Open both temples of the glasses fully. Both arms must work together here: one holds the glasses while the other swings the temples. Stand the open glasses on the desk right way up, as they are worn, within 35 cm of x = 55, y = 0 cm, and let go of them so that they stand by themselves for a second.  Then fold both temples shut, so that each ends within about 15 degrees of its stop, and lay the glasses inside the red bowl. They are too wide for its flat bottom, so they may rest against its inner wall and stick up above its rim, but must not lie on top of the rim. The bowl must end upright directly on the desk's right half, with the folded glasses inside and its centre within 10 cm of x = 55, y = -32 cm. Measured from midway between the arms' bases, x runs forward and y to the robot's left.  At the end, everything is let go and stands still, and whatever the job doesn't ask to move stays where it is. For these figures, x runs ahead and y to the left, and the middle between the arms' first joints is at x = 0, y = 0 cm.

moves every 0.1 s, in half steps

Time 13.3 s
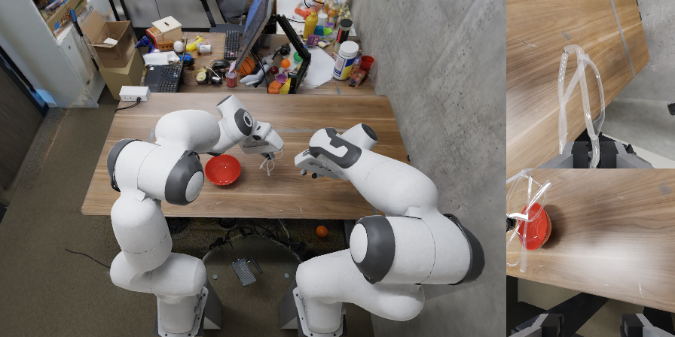C558 R552738391451587499587549501040e572629291 L520739411559574468564433463008e449638335

R436546552 L428434484498482481493
R432548557 L426434484498480479493
R423552562 L421430486499478478493
R437548555 L433438482500482480493
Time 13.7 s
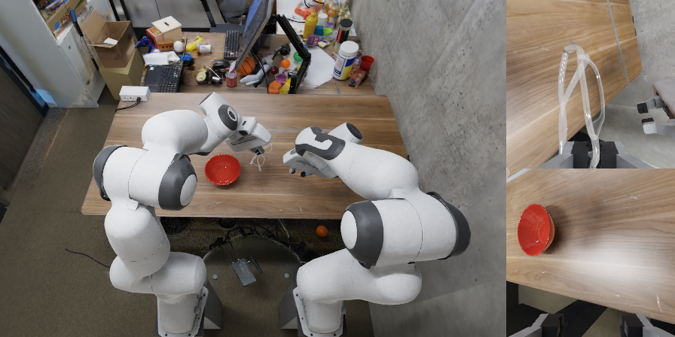C558 R542742396451587498587549500040e569628300 L509733413566570473564429470008e446635329

R436552554 L431438483501482478493
R434554558 L429436483502480477493
R426558561 L421432486501476474493
R440550554 L435442483501482478493
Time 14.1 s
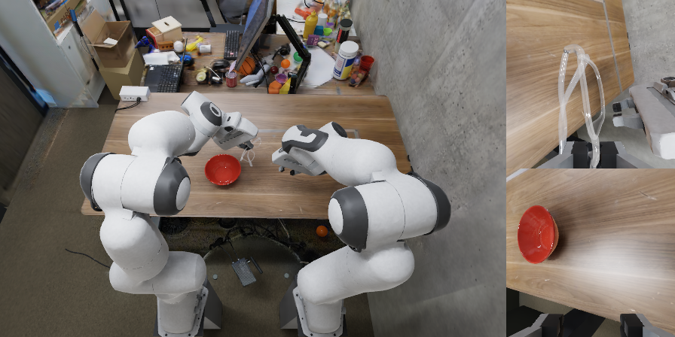C558 R533747400451587498587549499040e564629309 L499727415572566479562425477008e443633324

R436554554 L432440484502480477493
R432556557 L432438486502480477493
R424560560 L426434488504476473493
R439552551 L439442485504482478493
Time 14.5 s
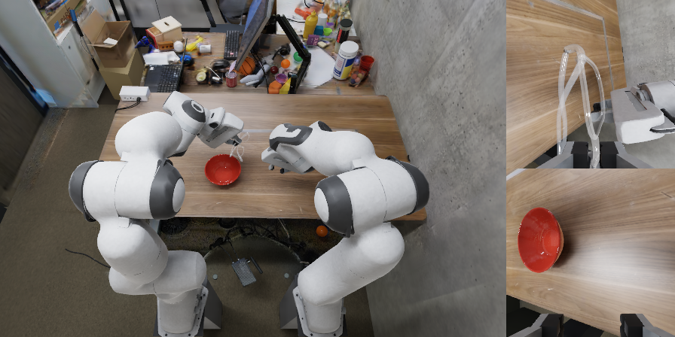C558 R524752405451587498587549499040e558631318 L488722416578561485559421484008e440631320

R436556552 L436440486505480476493
R433558555 L436438486505478476493
R424562560505502503500 L428432489505476474493
R439554551506502501500 L442442487506480477493
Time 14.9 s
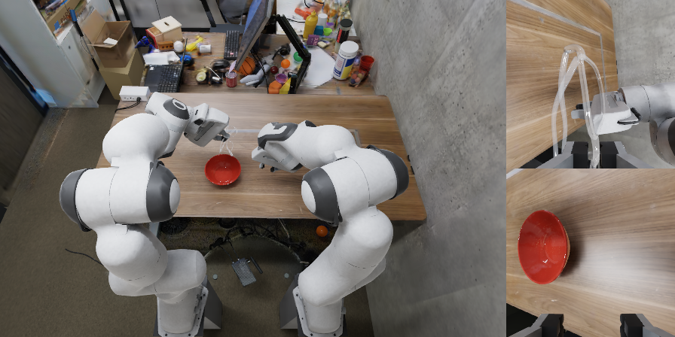C558 R515758410450587497587550499040e553634326 L478717418583556493555417490008e438630316

R436558552 L439438485506480477493
R434560553 L438436487505478474493
R427560554 L433434489505476474493
R436554548 L444440488506480477493
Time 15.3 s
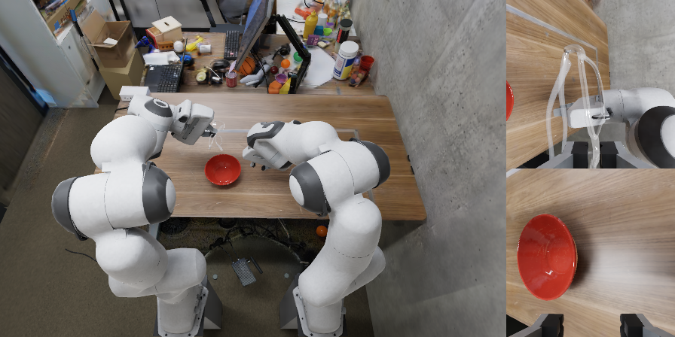C558 R506763415451587498587549500040e547638333 L467711419586550501550414496008e437630314

R442554546 L465452484507486481493
R449550543 L489460482506490483493
R456544539 L502466481507494485493
R459540536 L507470481506494487493
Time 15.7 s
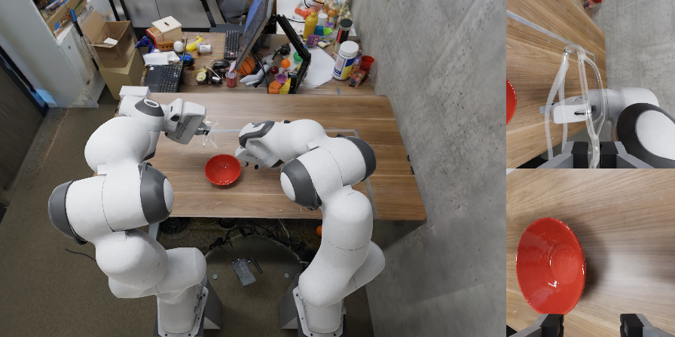C558 R499767419451587497587549501040e543642339 L464709420587548504548413497008e436630312

R465538532 L505470480506496487493
R470534528 L505470480506494487493
R473532525504506502500 L505470480506494487493
R474530523504506502500 L503470479506494487493
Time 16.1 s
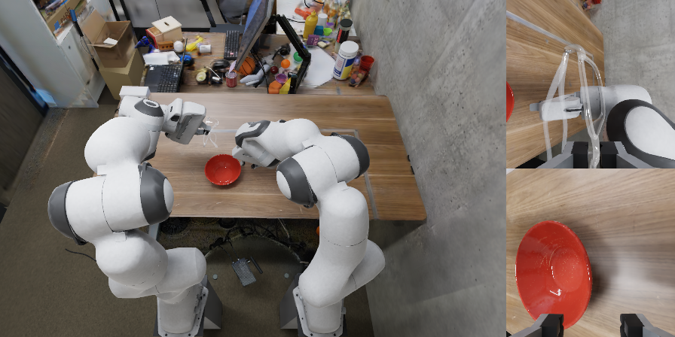C558 R496769421450587497587550501040e541644341 L464708420588547505547412498008e436629312

R474530523504506502500 L500472480505496489493
R474530523503506499500 L499480484505498494493
R479528521503506499500 L498490490
R483526518503506499500
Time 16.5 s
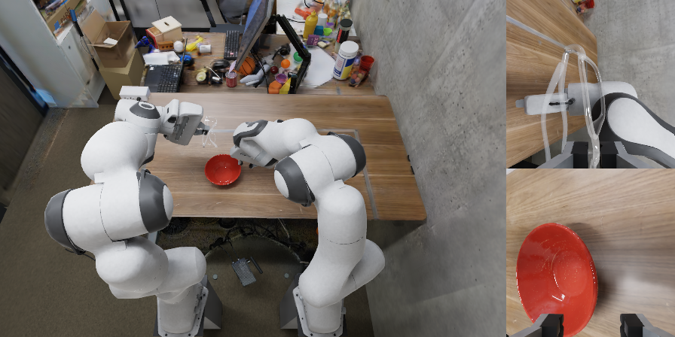C558 R494770422450587497587550501040e540646343 L464705417590543507544410496008e437629308

R489524515503506499500 L503504503
R491522514503506499500 L501506507
R492520512503506499500 L503504508
R492520512504506500500 L501504507
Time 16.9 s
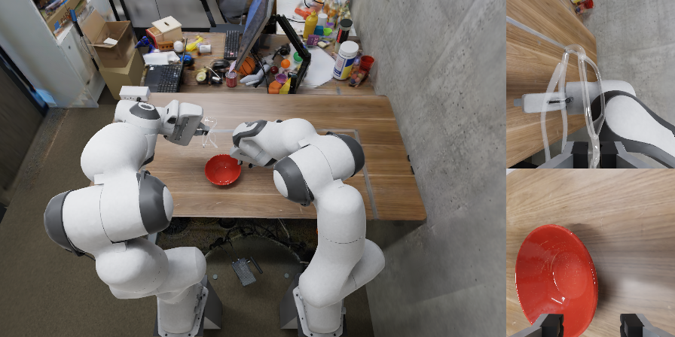C558 R493771423450587498587550500040e540646343 L464705416590543507543410496008e437629307

R491518511 L500504509
R494516508 L500504509
R497508505 L500504509
R503502503 L498504508
